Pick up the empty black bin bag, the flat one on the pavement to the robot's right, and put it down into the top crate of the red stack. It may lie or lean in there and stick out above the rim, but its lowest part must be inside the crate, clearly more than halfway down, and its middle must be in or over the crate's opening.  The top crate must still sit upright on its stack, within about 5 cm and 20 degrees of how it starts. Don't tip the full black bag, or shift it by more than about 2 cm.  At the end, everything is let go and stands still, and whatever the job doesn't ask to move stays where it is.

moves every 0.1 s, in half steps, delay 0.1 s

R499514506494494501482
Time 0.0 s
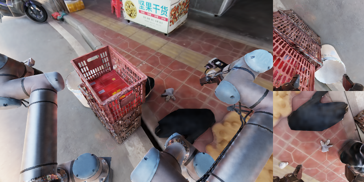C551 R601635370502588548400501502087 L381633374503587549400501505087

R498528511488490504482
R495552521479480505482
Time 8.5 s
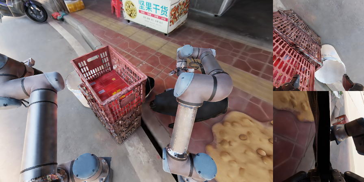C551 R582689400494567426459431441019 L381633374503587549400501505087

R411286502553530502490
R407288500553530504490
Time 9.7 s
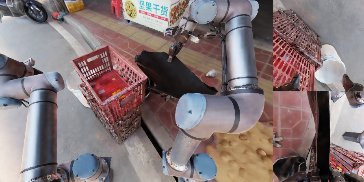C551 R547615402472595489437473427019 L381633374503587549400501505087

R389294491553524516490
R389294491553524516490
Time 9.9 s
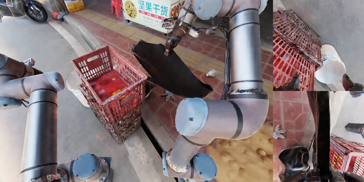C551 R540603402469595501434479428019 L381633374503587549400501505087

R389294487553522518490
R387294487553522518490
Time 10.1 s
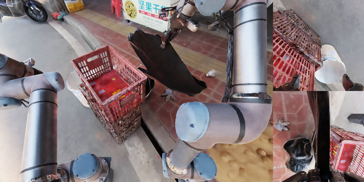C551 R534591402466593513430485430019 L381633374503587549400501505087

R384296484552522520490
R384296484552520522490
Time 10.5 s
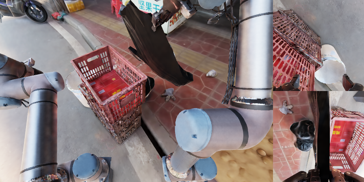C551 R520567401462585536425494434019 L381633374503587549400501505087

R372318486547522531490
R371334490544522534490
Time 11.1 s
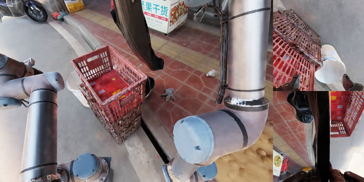C551 R497538400455563563417496444019 L381633374503587549400501505087

R413488512511518529490
R429504509506514525490
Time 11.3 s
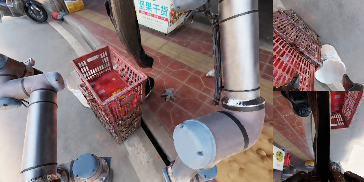C551 R490535401453557567415492448019 L381633374503587549400501505087

R454506503503510518490
R472506500502506512490
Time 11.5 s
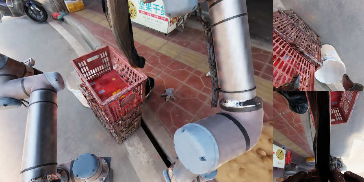C551 R485535402452554569414488450019 L381633374503587549400501505087

R486502498501504506490
R495500497
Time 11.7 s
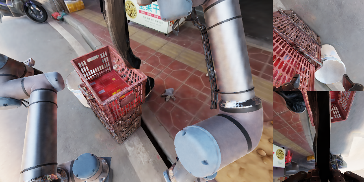C551 R483536402452552570414486451019 L381633374503587549400501505087

hold
hold
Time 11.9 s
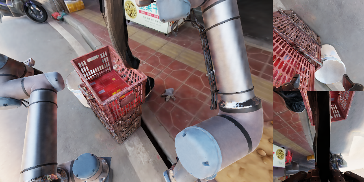C551 R482536402452552571414485452019 L381633374503587549400501505087

R502498498
hold
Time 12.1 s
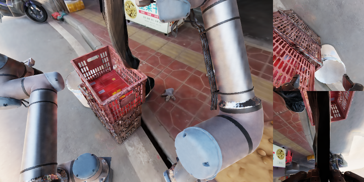C551 R482536402452552571413485452019 L381633374503587549400501505087

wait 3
R490508500498502502490
R479518497499504504490
R469536499497506509490
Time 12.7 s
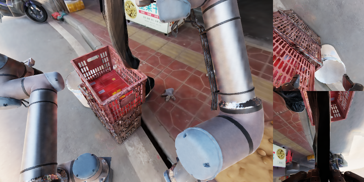C551 R482536402452552571413485452019 L381633374503587549400501505087

R460552500498508511490
R456576503498508512490
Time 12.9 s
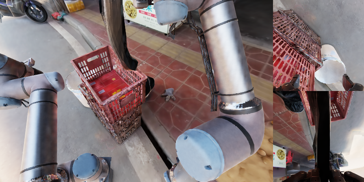C551 R481538402452551571413484453019 L381633374503587549400501505087

R452594504496510515490
R449616498493512519490
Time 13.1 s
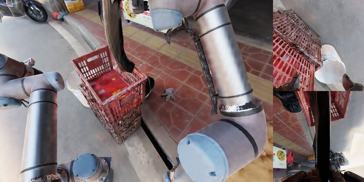C551 R478542402452550572413481455019 L381633374503587549400501505087

R448630492489514522490
R451644483484516525490
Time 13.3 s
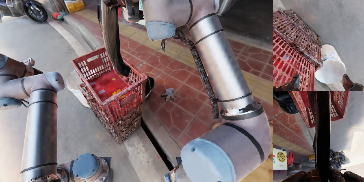C551 R475548402452549572412477457019 L381633374503587549400501505087

R456652475478516528490
R472656474478516526490
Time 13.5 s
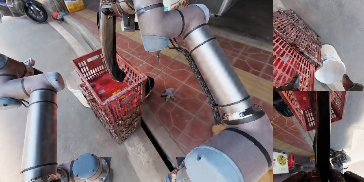C551 R472557402452549573412472461019 L381633374503587549400501505087

R486658474477514524490
R497654478480512517490
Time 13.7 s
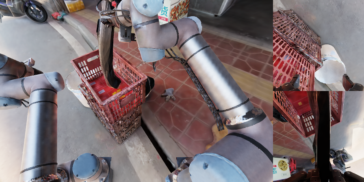C551 R470566400451550572413465465019 L381633374503587549400501505087

R503650483481510511490
R502642488483508507490
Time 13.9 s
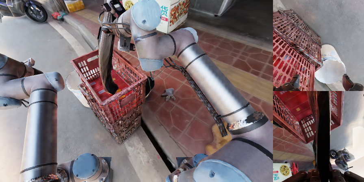C551 R470575399451551571414460470019 L381633374503587549400501505087

R498636490483508505490
R495626493484506502490
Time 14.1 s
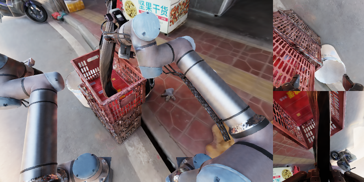C551 R470584398452553570414458473019 L381633374503587549400501505087

R491618495484504501490
R492608499486504498490
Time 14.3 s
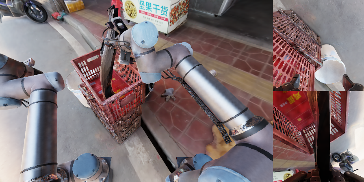C551 R470592397452555569414456475019 L381633374503587549400501505087

R492598501488502498490
R493590505489500498490
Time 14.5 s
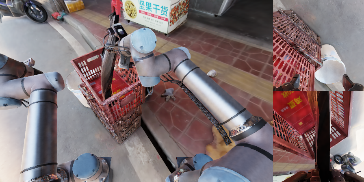C551 R469598397453557567413455477019 L381633374503587549400501505087

R493582507489500498490
R495572507491498497490
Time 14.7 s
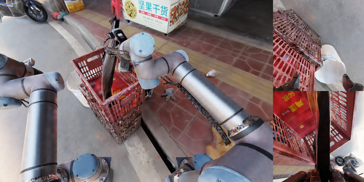C551 R469604397454559566413455479019 L381633374503587549400501505087

R497564509491498497490
R497554509493498497490
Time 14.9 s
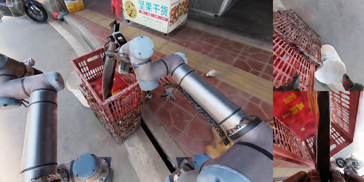C551 R468608398454560565413455479019 L381633374503587549400501505087

R499546508495498497490
R499532506
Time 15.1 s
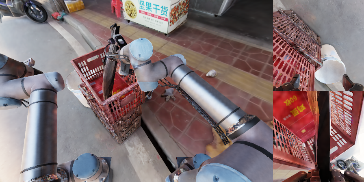C551 R468611398454561564413456480019 L381633374503587549400501505087

R499522504
R498514502
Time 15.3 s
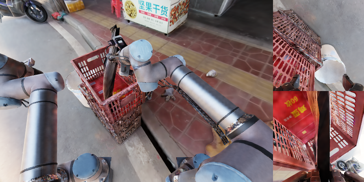C551 R468613398454562563413456480019 L381633374503587549400501505087

R498508502
R500506502
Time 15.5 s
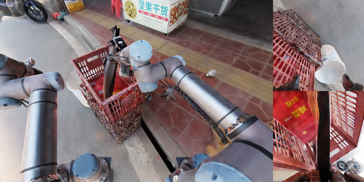C551 R468614398454562563412456480019 L381633374503587549400501505087

hold
hold
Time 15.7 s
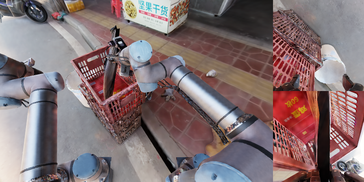C551 R468614399454562563412456480019 L381633374503587549400501505087

hold
hold
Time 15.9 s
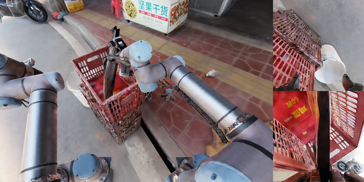C551 R468615399454563563412456479019 L381633374503587549400501505087

R500498500500500500533
R500498500500500502533
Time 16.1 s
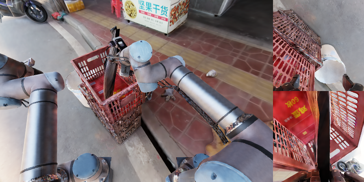C551 R468615399454563563412456479019 L381633374503587549400501505087

R500498500500500500533
R500498500500500500533
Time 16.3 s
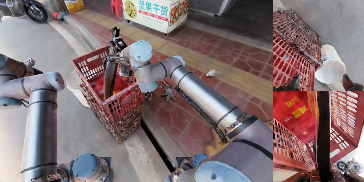C551 R468615399454563563412456479023 L381633374503587549400501505087

R500500498500500500525
R500500498500500500510
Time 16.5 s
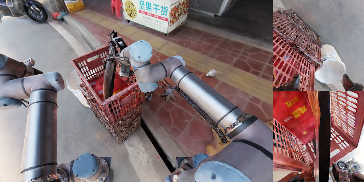C551 R468615399454562563413456479047 L381633374503587549400501505087

hold
hold
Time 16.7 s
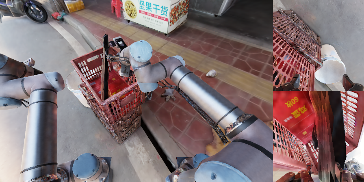C551 R468615399454562563413456479052 L381633374503587549400501505087

hold
hold
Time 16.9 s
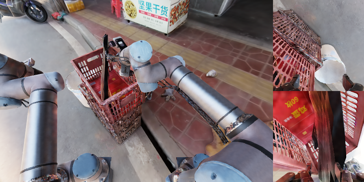C551 R468615399454562563413456479052 L381633374503587549400501505087

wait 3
R509488491500500500518
R515478479500500500518
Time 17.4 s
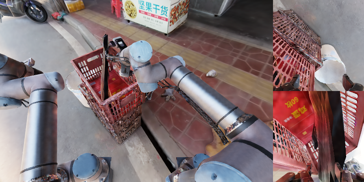C551 R468615399454562563413456479052 L381633374503587549400501505087

R530460461500500500518
R544444444500500500518
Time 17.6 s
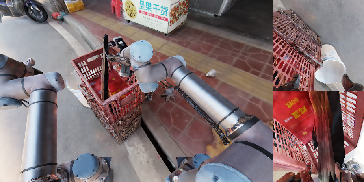C551 R469613397454562563413456479058 L381633374503587549400501505087

R557428426500500500505
R567414414
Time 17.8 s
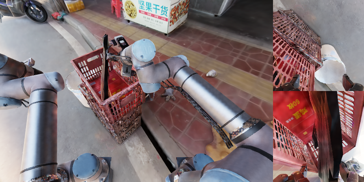C551 R471610394454562563412456480070 L381633374503587549400501505087

R571414412
R569416414
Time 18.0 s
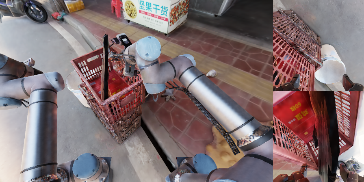C551 R475605389454562563412456480070 L381633374503587549400501505087

R561428426
R551438437
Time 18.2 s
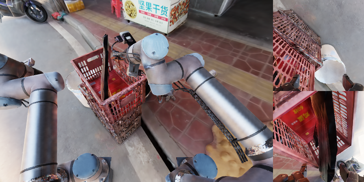C551 R480601384454563563412456480070 L381633374503587549400501505087

R536456458
R522472474
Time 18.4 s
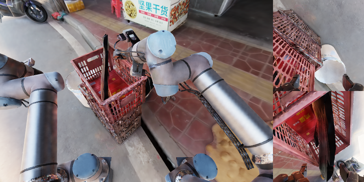C551 R483597380454563563412456480070 L381633374503587549400501505087

R512482486
R505490493
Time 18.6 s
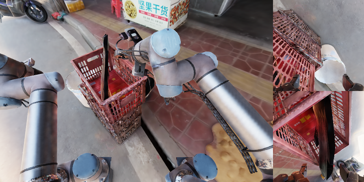C551 R485595378454563563412456480070 L381633374503587549400501505087

R502494498
R500496500
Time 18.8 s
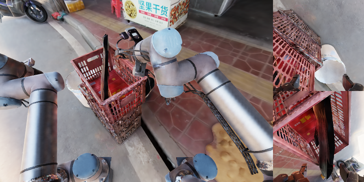C551 R485594378454563563412456480070 L381633374503587549400501505087

R500496500
hold
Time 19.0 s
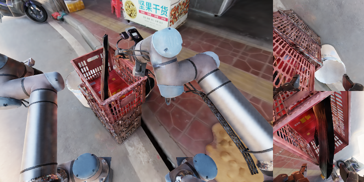C551 R485594378454563563412456480070 L381633374503587549400501505087

hold
hold
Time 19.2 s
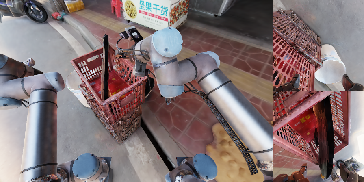C551 R485594378454562563412456479070 L381633374503587549400501505087

hold
hold
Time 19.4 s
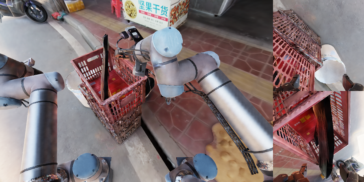C551 R485594378454562563413456479070 L381633374503587549400501505087

hold
hold
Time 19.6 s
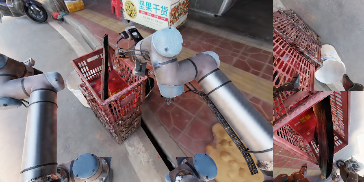C551 R485594378454562563413456479070 L381633374503587549400501505087

hold
hold
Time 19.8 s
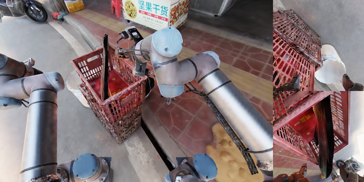C551 R485594378454562563413456479070 L381633374503587549400501505087

hold
hold
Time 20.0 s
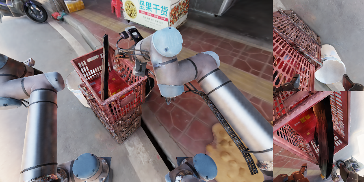C551 R485594378454562563413456479070 L381633374503587549400501505087

hold
hold
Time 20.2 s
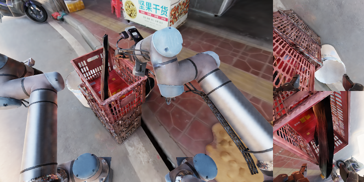C551 R485594378454562563413456479070 L381633374503587549400501505087

hold
hold
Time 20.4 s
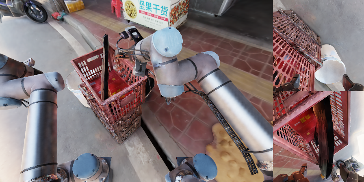C551 R485594378454562563413456479070 L381633374503587549400501505087

done
